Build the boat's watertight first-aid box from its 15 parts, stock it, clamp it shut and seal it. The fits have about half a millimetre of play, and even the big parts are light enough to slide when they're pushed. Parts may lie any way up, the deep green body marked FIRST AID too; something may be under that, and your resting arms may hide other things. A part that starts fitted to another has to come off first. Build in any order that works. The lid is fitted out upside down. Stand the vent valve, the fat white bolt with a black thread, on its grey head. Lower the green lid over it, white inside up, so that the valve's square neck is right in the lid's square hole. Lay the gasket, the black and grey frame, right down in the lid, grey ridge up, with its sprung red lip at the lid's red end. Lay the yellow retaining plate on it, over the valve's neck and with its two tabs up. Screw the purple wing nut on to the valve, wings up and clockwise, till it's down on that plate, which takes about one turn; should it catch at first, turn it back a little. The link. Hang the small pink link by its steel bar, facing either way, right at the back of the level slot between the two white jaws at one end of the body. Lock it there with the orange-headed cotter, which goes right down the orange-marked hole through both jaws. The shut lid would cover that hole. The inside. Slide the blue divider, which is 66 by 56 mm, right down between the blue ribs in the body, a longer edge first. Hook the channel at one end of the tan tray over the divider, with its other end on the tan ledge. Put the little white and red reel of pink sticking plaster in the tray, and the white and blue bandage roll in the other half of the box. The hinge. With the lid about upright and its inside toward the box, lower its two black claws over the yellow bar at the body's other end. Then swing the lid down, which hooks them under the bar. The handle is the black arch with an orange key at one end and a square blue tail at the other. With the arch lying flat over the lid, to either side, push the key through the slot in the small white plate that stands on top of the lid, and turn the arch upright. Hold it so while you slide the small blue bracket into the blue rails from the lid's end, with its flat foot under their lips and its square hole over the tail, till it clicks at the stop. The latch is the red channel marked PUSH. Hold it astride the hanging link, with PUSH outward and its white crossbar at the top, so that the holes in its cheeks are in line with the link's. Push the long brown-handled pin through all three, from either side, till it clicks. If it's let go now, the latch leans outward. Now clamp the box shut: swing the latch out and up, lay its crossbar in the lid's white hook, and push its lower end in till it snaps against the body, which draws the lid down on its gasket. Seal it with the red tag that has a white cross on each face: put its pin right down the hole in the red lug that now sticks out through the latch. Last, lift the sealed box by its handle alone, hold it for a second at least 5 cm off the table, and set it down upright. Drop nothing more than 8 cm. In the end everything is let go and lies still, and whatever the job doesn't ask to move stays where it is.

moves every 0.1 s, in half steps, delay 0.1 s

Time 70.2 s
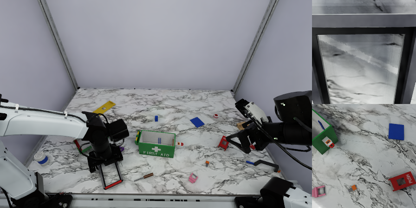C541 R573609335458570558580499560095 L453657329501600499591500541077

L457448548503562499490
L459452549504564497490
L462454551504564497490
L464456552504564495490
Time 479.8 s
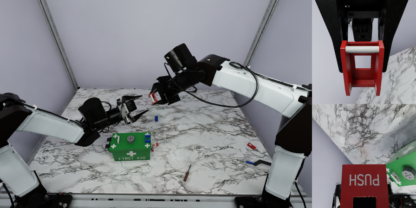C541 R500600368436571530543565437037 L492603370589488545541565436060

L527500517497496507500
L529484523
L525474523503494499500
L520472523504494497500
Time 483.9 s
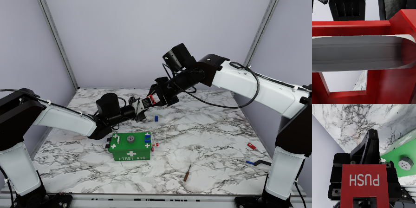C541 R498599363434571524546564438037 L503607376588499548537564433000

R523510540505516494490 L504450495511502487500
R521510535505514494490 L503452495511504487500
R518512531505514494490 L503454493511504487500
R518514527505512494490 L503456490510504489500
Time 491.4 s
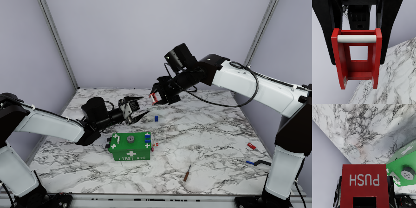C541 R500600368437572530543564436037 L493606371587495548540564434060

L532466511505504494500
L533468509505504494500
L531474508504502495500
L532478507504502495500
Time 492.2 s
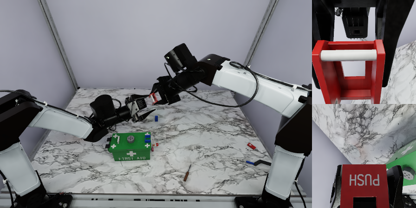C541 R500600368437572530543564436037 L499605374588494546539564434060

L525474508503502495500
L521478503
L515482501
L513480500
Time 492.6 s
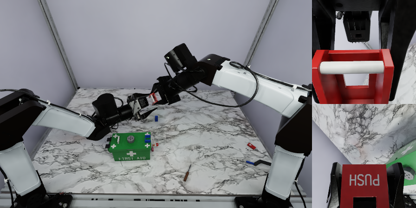C541 R500600368437572530543564436037 L501604375589493546539564434060

L511480501
L511480501
L511484501
L506492501
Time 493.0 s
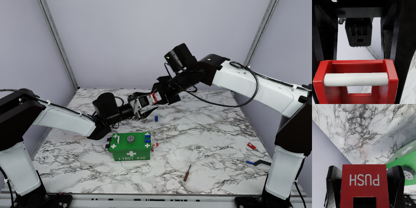C541 R500600368437572530543564436037 L502602375589491545540565435060

hold
L498506504
L498506504
L498504504
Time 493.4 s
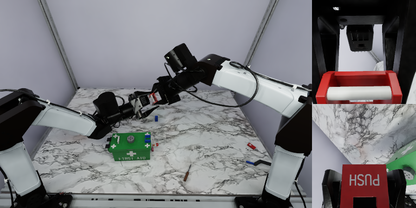C541 R500600368437572530543564436037 L503601374589490545540564435060

L498502504
hold
hold
hold
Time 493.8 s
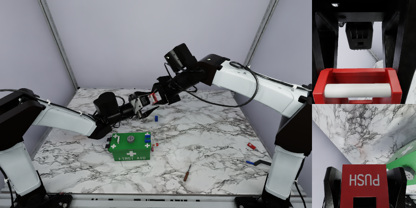C541 R500600368437572530543564436037 L503602375589491545540564434060

hold
L500498500502500501460
L501498498502500501460
L501498498502500501460
L501500498502500501464
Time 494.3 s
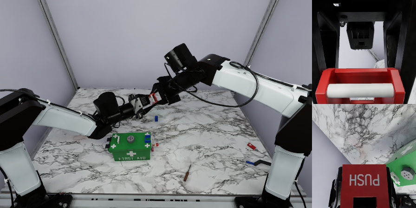C541 R500600368437572530543564436037 L503602375589491545540564434037

L500500500502500501464
L500500500502500501464
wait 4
R500500500502500501514
R500500500502500501514
R500500500502498501513
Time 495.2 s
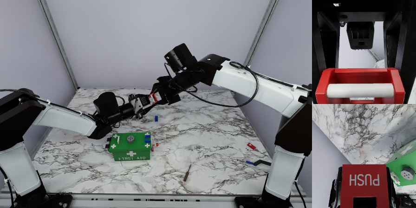C541 R500600368437571530542564436043 L503602375589491545540564435037

R503504499
R504508495
R504506495
R516498490497500496500
R529488485496500494500
R544470477495500496500
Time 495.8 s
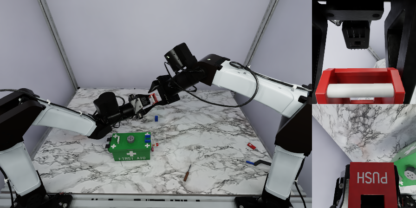C541 R500599368436570530542566437049 L503602375589491545540565435037

R558452468
R558436468
R555426473503500504500
R551434500513496506512 L494488526495492497490
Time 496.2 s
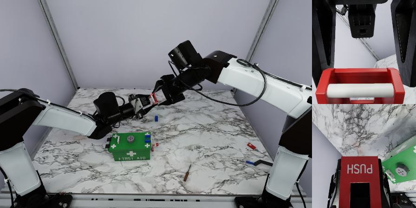C541 R505596366438572529544564436049 L503602375589491545540565435037

R549450523519494507512 L490478553491486496490
R551460542526492506507 L486468575485478495490
R550466553531490506500 L475468594480472495490
R543468549532488507500 L469478598475470497490
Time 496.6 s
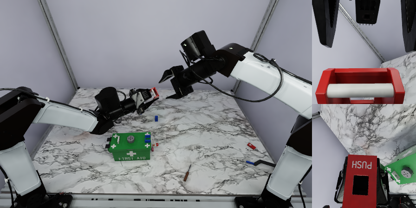C541 R512590370436568535542570443060 L503596380586489549544563436037

R543462549537486507500 L468490600471470500490
R545456550541486506500 L468500600469470505490
R542456542541486506500 L471508588470474508490
R547450545545488504500 L487536565469484518490
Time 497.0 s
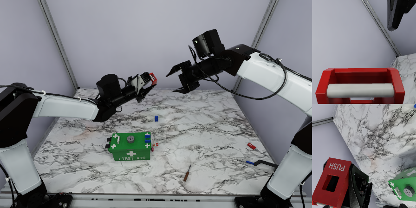C541 R519588380434561543544578455060 L500590394579492561554557438037

R553448547549488504500 L503564544468496529490
R543454536541488502500 L509570527473502529490
R547456536544488501500 L513582515472508535490
R548456534549486499500 L511586505473512538490
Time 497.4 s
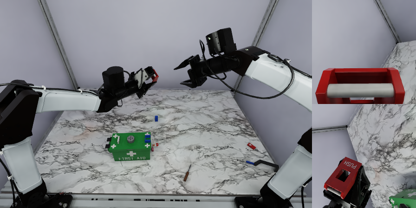C541 R527584388433553552545585472060 L501594401577506564551555434037

R539478525552480494500 L512586497471518542490
R528494520552474489500 L512588493470522543490
R505510504550464488500 L506590483468526543490
R492522494549460486500 L502592477466528543490
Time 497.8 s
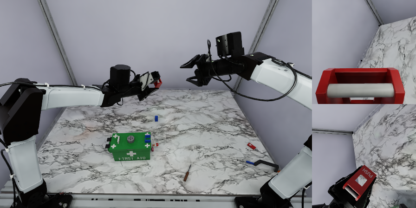C541 R533585393431546556550586492060 L504603402578526556536555424037

R491532487548458488500 L495590464464528543490
R493530483550458488500 L491586458463530540490
R494524480552458489500 L486580447461532539490
R495520478554458490500 L481576442460532536490
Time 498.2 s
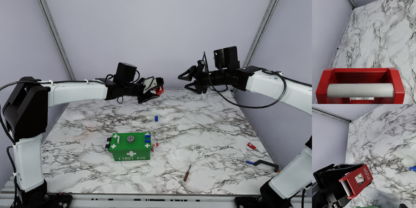C541 R532596392425544550557581515060 L506612399578547542517549414037

R497520474555458491500 L476570435457532535490
R499522471555458491500 L470564428455532534490
R498518468556460494500 L467556422452532530490
R496514467556460494500 L463548416451532528490
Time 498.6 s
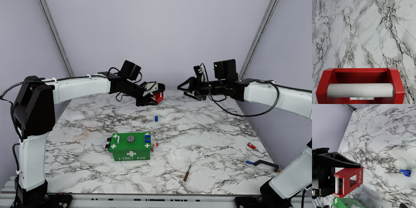C541 R532605389420540544557571541060 L506619393573564523499536407037

R482502467558462495500 L463540420456528523490
R470492470558462495500 L465532425458524518490
R464490474558464495500 L470524441467518513490
R461494475558464495500 L477516460476512508490
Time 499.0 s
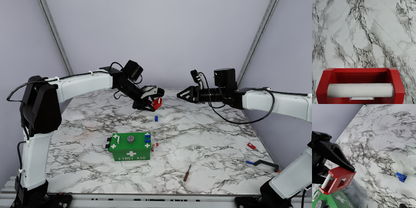C541 R531609387415535540553556564060 L503623385568573505485520403037

R457506470554464493500 L483512472482508505490
R457518468551464491500 L485508480486506502490
R459524469550466493500 L488506483487504500490
R462526468550468493500 L489504486489504499490
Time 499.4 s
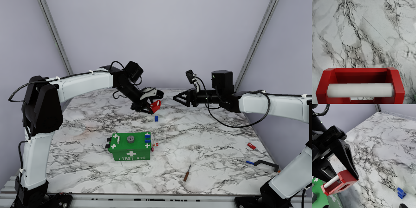C541 R525609384411528535543535583060 L502624382566575499481515403037

R463524467550468493500 L492504489492502498490
R465520467549470495500 L495502491494502499490
R473514474537476498500 L499502493
R476514475532478498500 L499504493
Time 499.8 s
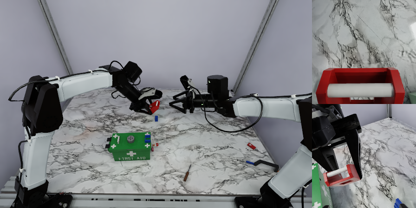C541 R521612381408525529533513593060 L501624381566575496480512403037

R480514477528480498500
R479516474525480499500
R482520473521482497500
R482520473519482498500
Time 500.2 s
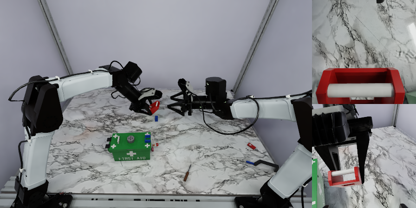C541 R518612379406522526527498596060 L501624381566575495480511403037

R483520474519484498500
R485518475516484499500
R488518479510488498500
R491516482504490500500
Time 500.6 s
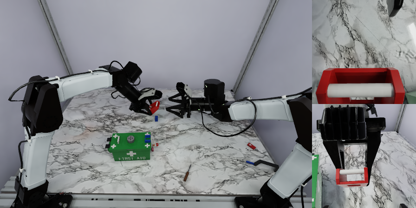C541 R516613378405520524522488597060 L501624381566575495480511403037

R494514484500492500500
R494516484498494499500
R496516485496494498500
R496518485496494498500
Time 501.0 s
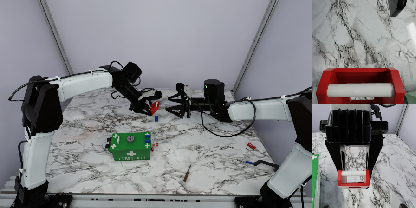C541 R516613377405520523520485597060 L500625381566575495480511403037

R497514488496494500500
R497510492
R498504495
hold
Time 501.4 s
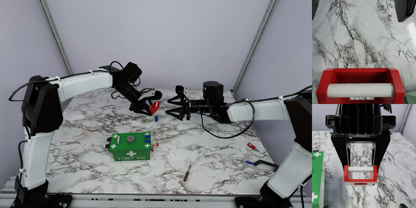C541 R516615376404520521518486597060 L500625381566575495480510403037

hold
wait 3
R484502506498502499500
R469504509499504502500
R471504510
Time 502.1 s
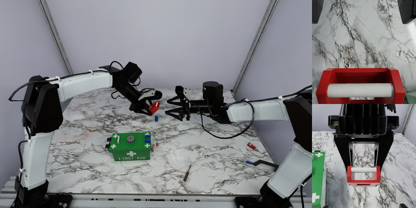C541 R515616375404520519517486598060 L501625381566575495480511403037

R469500518501506503500
R473488525504508502500
R476482526505508503500
R474478525505508503500
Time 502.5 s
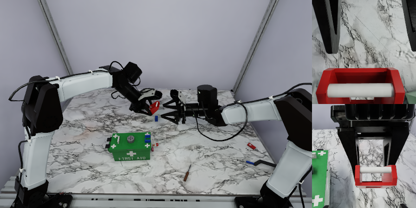C541 R510620374404522518516489598060 L501625381566575495480511403037

R476476526507508503500
R477478529507508503500
R476478526507506503500
R476478526505506503500
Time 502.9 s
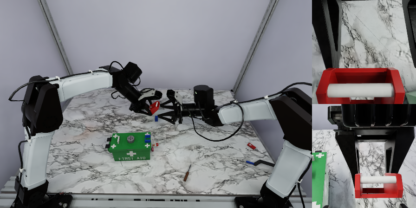C541 R507620374404522518516489598060 L500625381566575495480511403037

R477478525505506503500
R480476524507506503500
R485478522505506503500
R490478522505506503500
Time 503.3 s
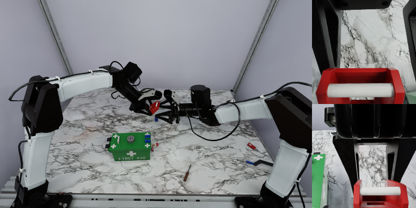C541 R505621375404522518516489598060 L500625381566575495480511403037

R491476523505506504500
R494476522505506504500
R494476522505506503500
R494478517505504503500
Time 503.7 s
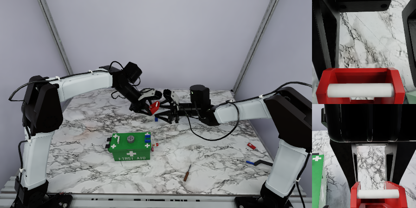C541 R504620376404522519517489598060 L500625381566575495480511403037

R497484512
R500498504
R502504501
R502504501
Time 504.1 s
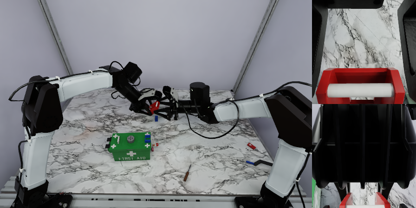C541 R503617378404520521519487597060 L500625381566575495480511403037

R500504500
R500504500
R501504498
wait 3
R503502499
R503504499
R503504499
R503504499
R503504499500500500460
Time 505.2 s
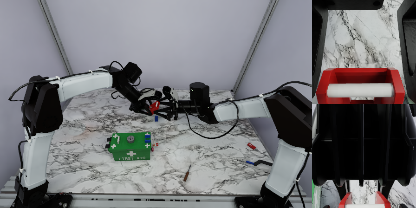C541 R503617378404520521518487597060 L500625381566575495480511403037

R501504498500500500460
R501504498500500500460
R501504498500500500465
R503504499500500500465
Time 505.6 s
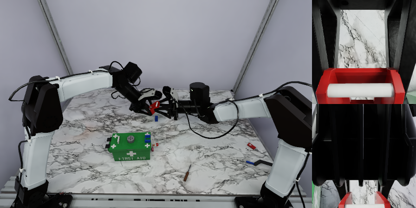C541 R503617378404520521519487597037 L500625381566575495480511403037

R501502498500500500465
R501504498
R502504496
R501502498
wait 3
L500498500500500500514
L499498502500500500514
L499498502500500500513
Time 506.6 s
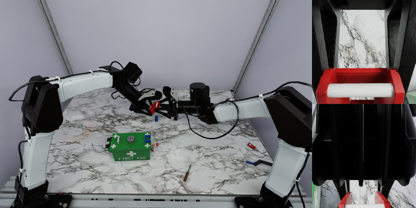C541 R503618378404520521519487597037 L501625381566575495480511403043

hold
R499496502
hold
L487488498
L475476497497500501500
L459458498
L445438498
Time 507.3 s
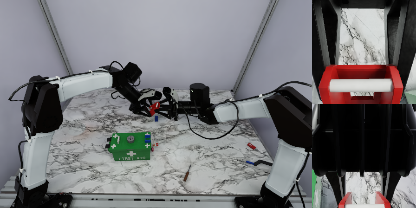C541 R504618377404520521519487597037 L499625381565576494480510402049

L450426503503500495500
L458422500505502494500
L485412480503496495482
L507406461500490496482
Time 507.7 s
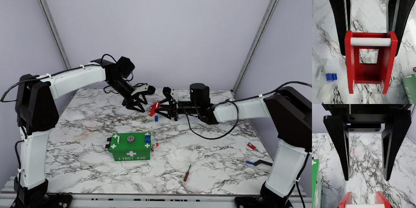C541 R504618377404520521519487597037 L492618383564576496482510402043

L514420458497490496488
L521420446496482500500
L528422442494474504500
L529422440493466505500
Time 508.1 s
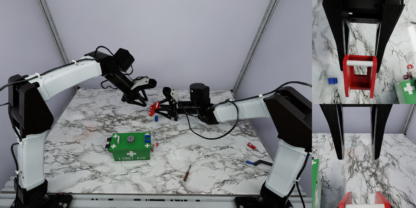C541 R504618377404520521519487597037 L495609378565576498486510401032

L518438458496470505500
L517448455494464504500
L522458449493458505500
L522466450492458507500
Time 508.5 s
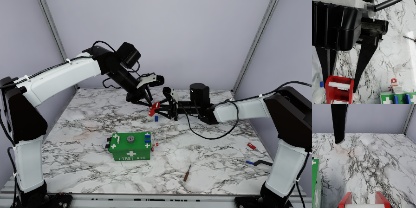C541 R504618377404520521519487597037 L500601369563577504498507400032

L531478440492456507500
L533492440492450507500
L523496456493452505500
L524508454496450505500
